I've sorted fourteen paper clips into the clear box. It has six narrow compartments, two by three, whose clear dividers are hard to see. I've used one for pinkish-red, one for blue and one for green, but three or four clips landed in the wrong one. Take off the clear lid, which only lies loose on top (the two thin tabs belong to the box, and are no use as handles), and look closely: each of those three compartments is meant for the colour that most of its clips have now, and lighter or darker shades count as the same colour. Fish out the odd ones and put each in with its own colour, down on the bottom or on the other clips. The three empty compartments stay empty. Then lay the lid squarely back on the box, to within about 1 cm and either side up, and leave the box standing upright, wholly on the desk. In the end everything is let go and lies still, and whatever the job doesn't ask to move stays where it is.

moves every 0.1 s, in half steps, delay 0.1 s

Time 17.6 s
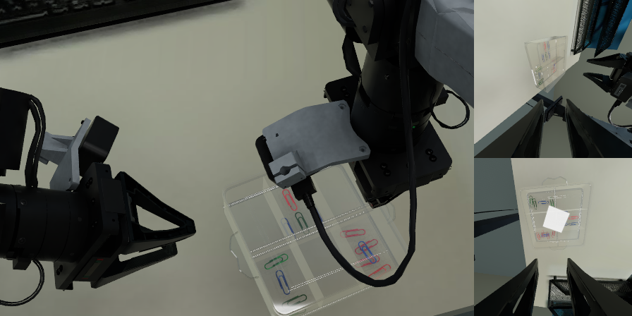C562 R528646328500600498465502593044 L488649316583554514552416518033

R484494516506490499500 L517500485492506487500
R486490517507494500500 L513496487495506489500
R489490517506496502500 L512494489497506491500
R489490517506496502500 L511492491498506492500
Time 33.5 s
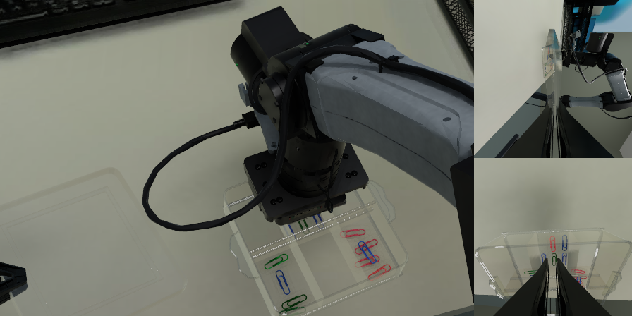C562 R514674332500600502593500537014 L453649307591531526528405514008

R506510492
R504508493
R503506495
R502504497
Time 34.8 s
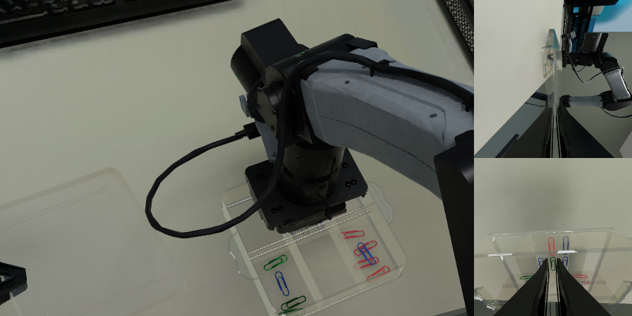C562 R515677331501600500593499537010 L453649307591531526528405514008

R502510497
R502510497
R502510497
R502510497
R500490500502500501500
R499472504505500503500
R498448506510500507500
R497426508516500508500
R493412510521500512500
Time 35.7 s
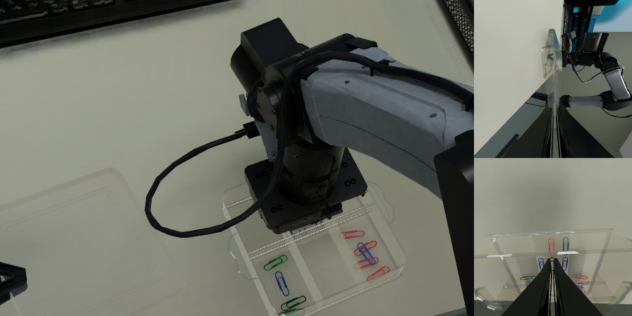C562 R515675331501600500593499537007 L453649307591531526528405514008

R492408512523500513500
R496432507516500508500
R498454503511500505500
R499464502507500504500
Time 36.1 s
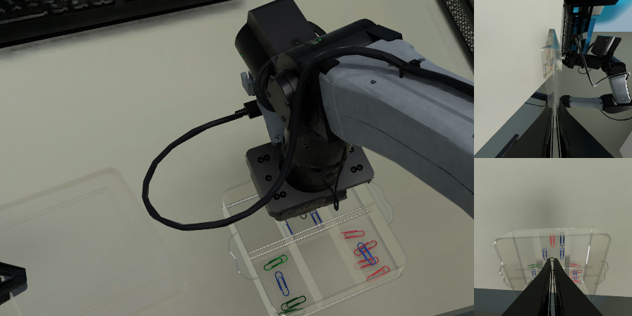C562 R514668332497600507593500537007 L453649307591531526528405514008

R499464502507500504500
R498464503508500506500
R497464505508500506500
R497470505507500504500
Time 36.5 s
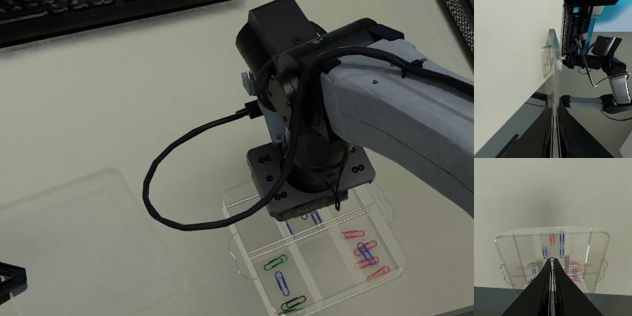C562 R514666332497600508593500537007 L453649307591531526528405514008

R498480503
R497490505
R497492505
R497492505
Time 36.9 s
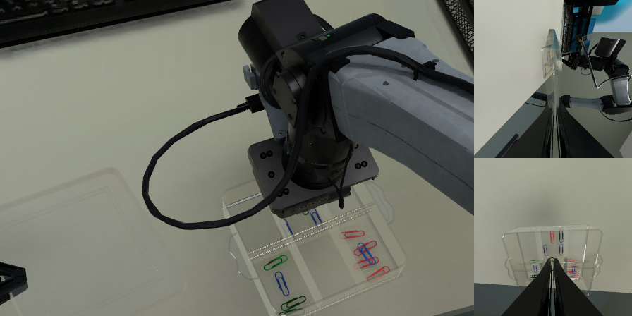C562 R514665332496600509593500537007 L453649307591531526528405514008

R497492505
R497494505
R497496505
hold
hold
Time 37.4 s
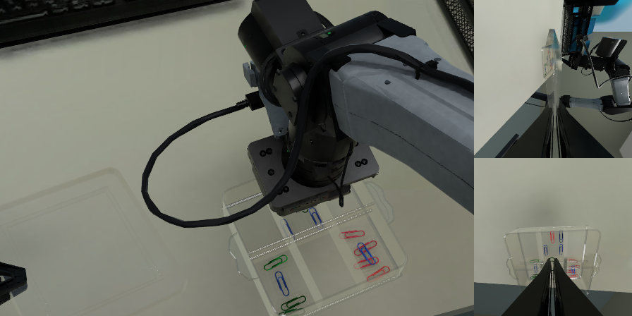C562 R514664332496599510593500537007 L453649307591531526528405514008

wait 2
R496498478496498502500
R491494456493496507500
R489494430486496510500
R484506405478494512500
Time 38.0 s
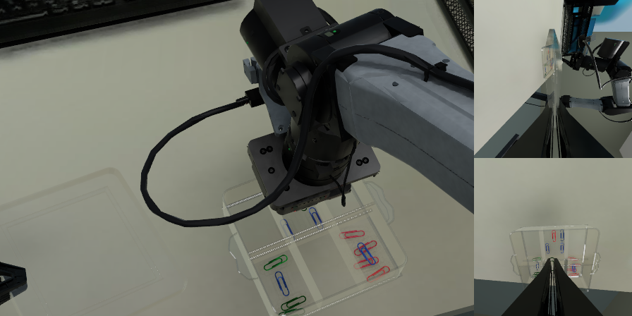C562 R513660330492599510593504537007 L453649307591531526528405514008

R486518421480496508500
R488522425478496507500
R489522423478498507500
R490524428478498507500
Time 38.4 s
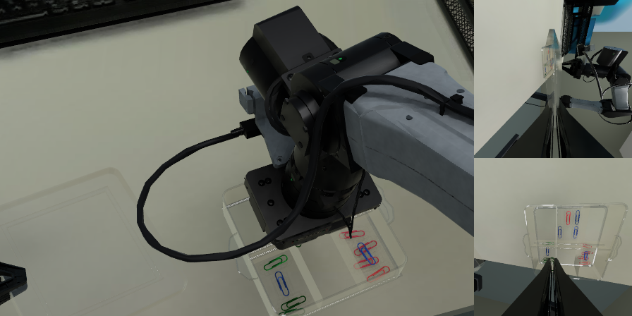C562 R511661320487599501591511540007 L453649307591531526528405514008

R492524440481498504500
R496542456479500498500
R496554466480500494500
R498562470478500490500
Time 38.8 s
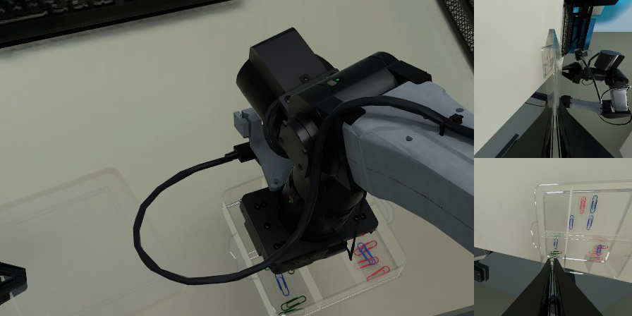C562 R510662315484599496590516540007 L453649307591531526528405514008

R502560472481500489500
R502554475482502491500
R501548477486502493500
R501552477484502492500
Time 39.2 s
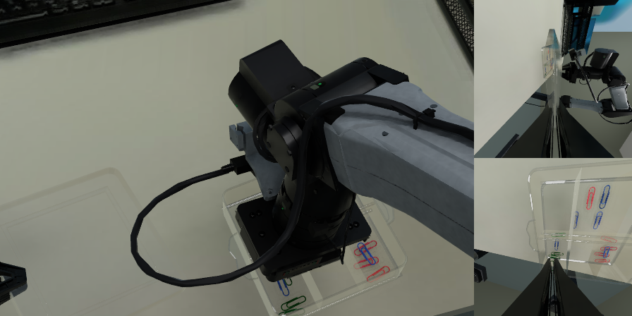C562 R509666314487599491591516539007 L453649307591531526528405514008

R499552476484500492500
R501552477484500492500
R500544478488500492500
R502540479488500492500
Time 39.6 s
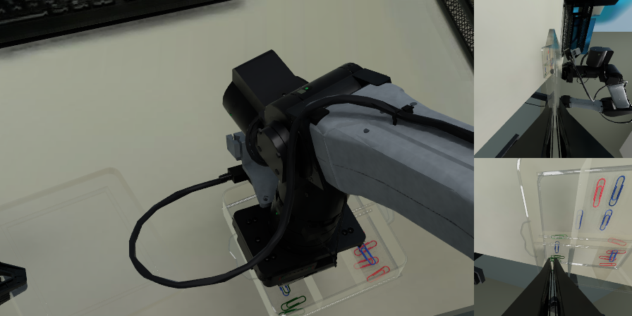C562 R509669313489599487591515539007 L453649307591531526528405514008

R504542476488500492500
R504540479488502492500
R504536479490502493500
R504534479490502493500
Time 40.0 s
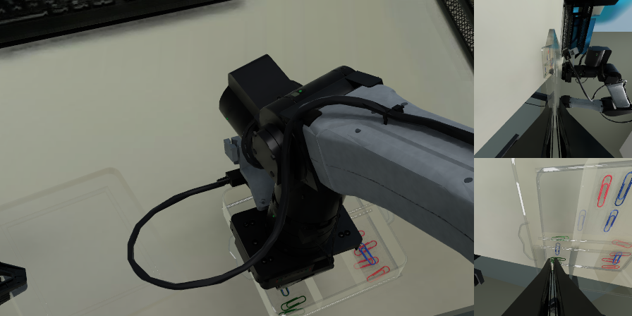C562 R509670313489599487591515538007 L453649307591531526528405514008

R504534479490500493500
R504534479490500493500
R506532480490500493500
R508526481492500494500
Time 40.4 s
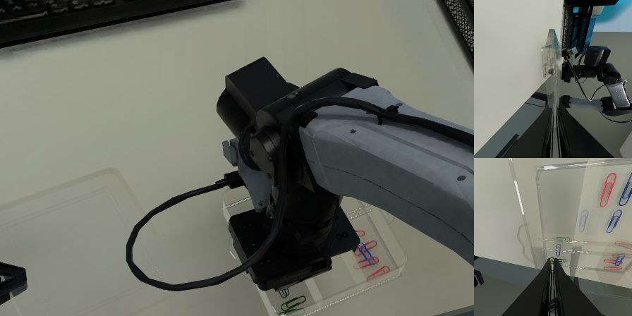C562 R509673312491598485591515538007 L453649307591531526528405514008

R506516487
R502508494
R499504497
hold
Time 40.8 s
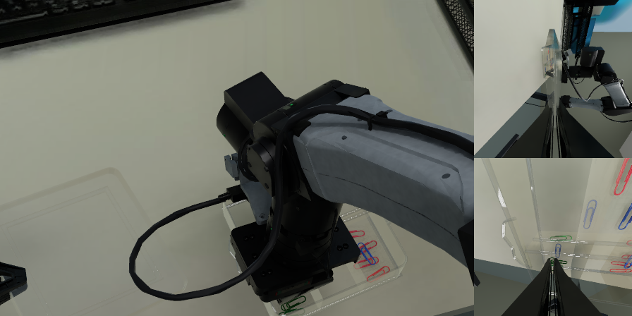C562 R510674310492598483592514538007 L453649307591531526528405514008

hold
hold
hold
R500500500500500500507
R500500500500500500507
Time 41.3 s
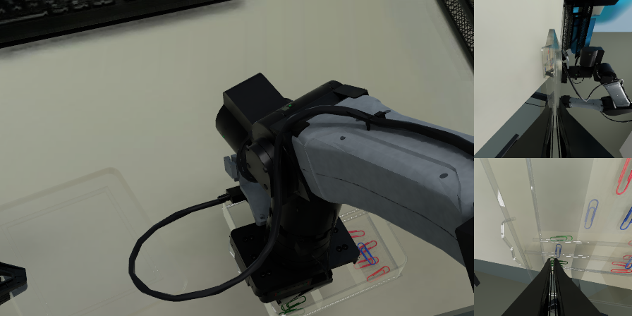C562 R509674310492598482592514538009 L453649307591531526528405514008

hold
hold
hold
hold
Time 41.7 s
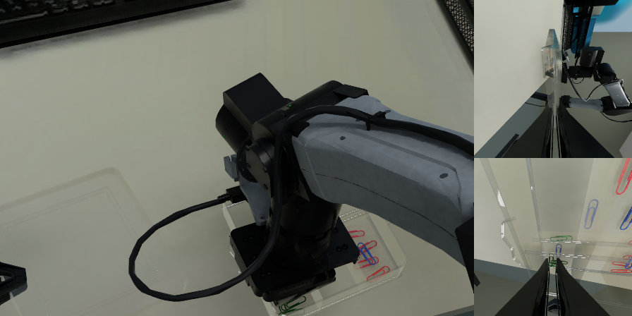C562 R509674310492598482592514538013 L453649307591531526528405514008

R501488503503500502500
R500476507507500504500
R501452513513500509500
R502428518518500512500
R502422518520500513487
R502430516518500512487
R501454520521502504500
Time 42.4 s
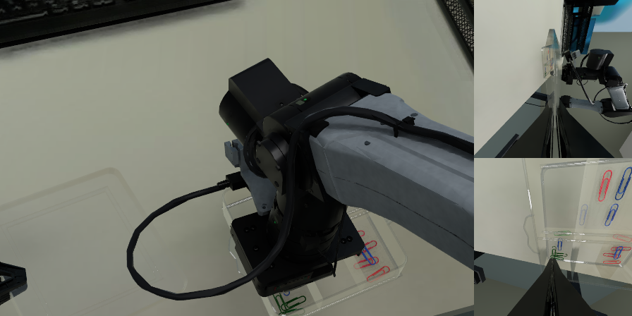C562 R509667311487599490591516539000 L453649307591531526528405514008

R501470524524504497500
R504482527528506490500
R503488528532506485500
R507486522527506484500
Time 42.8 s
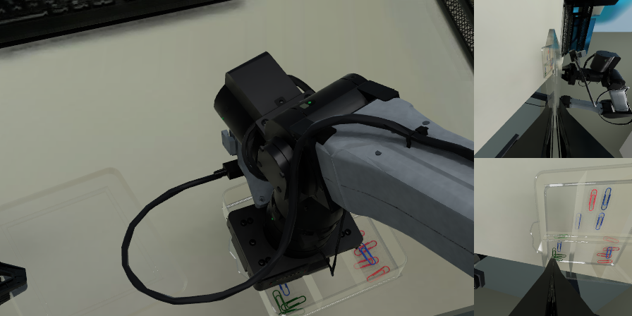C562 R507666314490599499591510540000 L453649307591531526528405514008

R508484520523508487500
R511500517514506490500
R510514514507506490500
R511522509501504491500
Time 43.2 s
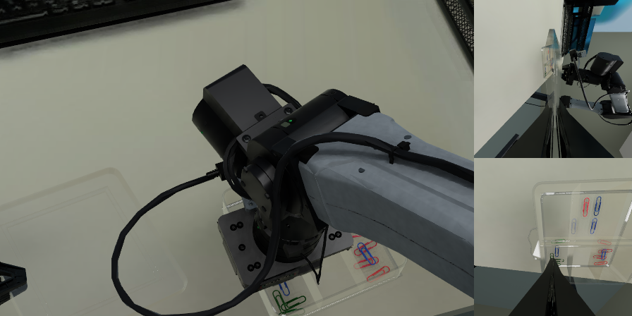C562 R507667316495600506592503538000 L453649307591531526528405514008

R510522507498502492500
R508520506498502492500
R508518506500502493500
R507518507500500493500
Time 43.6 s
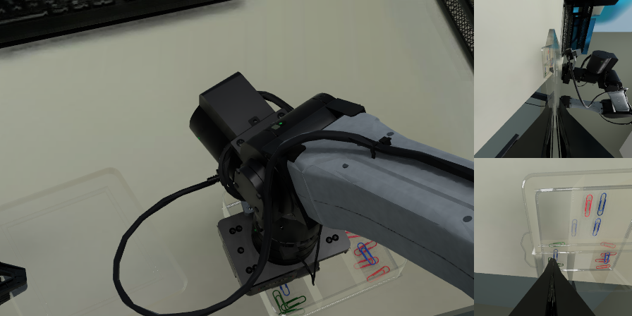C562 R508671315498600503593501538000 L453649307591531526528405514008

R508516506500500493500
R508512506499500494500
R508510506499500494515
R506512506499500494515
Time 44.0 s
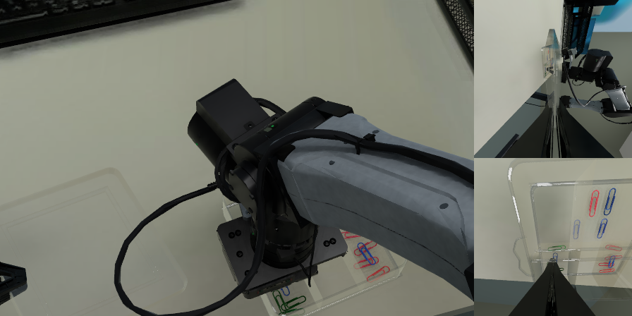C562 R508674315500600501593500538004 L453649307591531526528405514008

R506510506501500496510
R504502508
R503498509
R503496509
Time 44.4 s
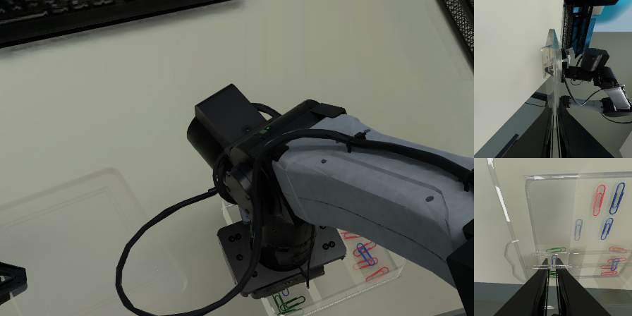C562 R509676315501600499593500538014 L453649307591531526528405514008

R503496509
R503496509
R503496509
R503496509
R503496507
R501496506
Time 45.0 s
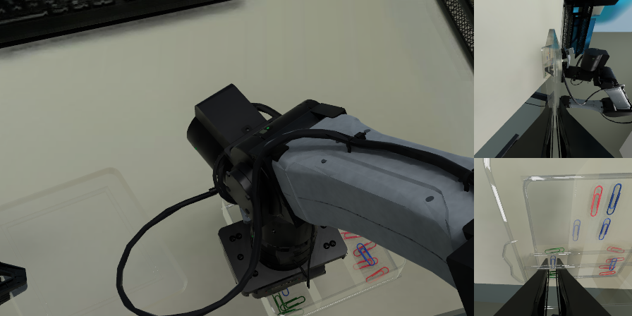C562 R509676315502600500593498538014 L453649307591531526528405514008

R499496504
R499496504
R498496503
R498498503
R498498503
R498498503
R496498502
R496498502
R498498503
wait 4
R501510498497500498500
R502520497495500497500
R503520495495500497500
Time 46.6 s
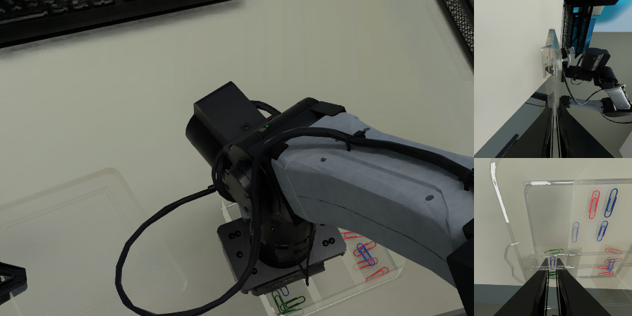C562 R509676316502600500593498538014 L453649307591531526528405514008

R503516495
R503510495497500498493
R503510495497500498493
R503510495
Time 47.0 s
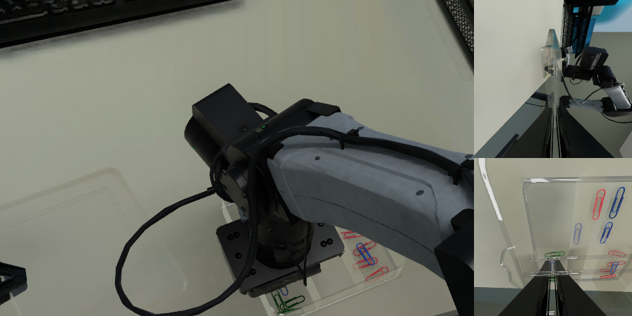C562 R509677316502600500592498538007 L453649307591531526528405514008

R504510493
R504510493
R504510493
R501492498502500501500
R499472502507500504500
R498448503512500508500
R497426505517500511500
R496416507520502513500
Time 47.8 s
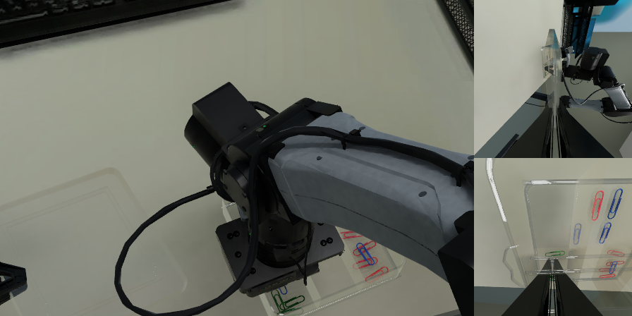C562 R508674317500600503592499538007 L453649307591531526528405514008

R497420505520502513500
R501444503513502509500
R503462499508502506500
R504474498505502503500
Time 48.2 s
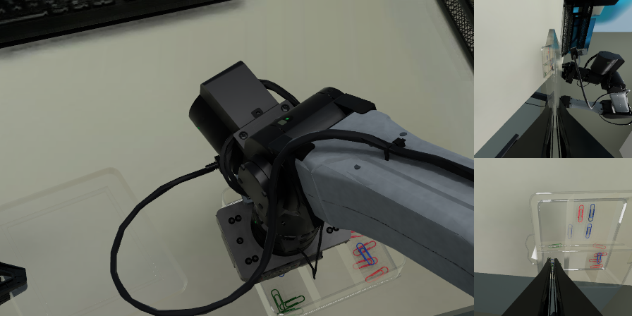C562 R507667318496599509593501538007 L453649307591531526528405514008

R502474497
R502474497
R502474497505502503500
R502478501505502503500
R500488500
